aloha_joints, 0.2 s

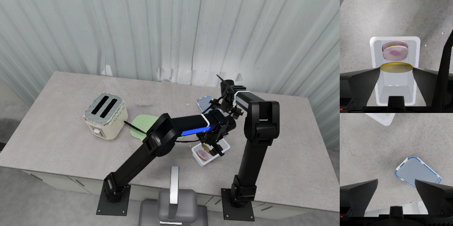R joints 5 114 81 -41 8 29, 426 -248 136, 23 -11 -97, 44 90 0, 73. L joints -61 136 114 -66 -3 -5, 230 -145 120, 1 1 -100, 83 56 1, 57. Camera -169 36 984, 57 0 -82, 4 -100 2
[-1.058, 2.382, 1.987, -1.156, -0.051, -0.080, 0.61, 0.079, 1.997, 1.414, -0.721, 0.144, 0.504, 0.80]

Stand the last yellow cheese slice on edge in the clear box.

[-1.057, 2.439, 1.928, -1.038, -0.048, -0.081, 0.45, 0.079, 1.997, 1.414, -0.721, 0.144, 0.504, 0.80]
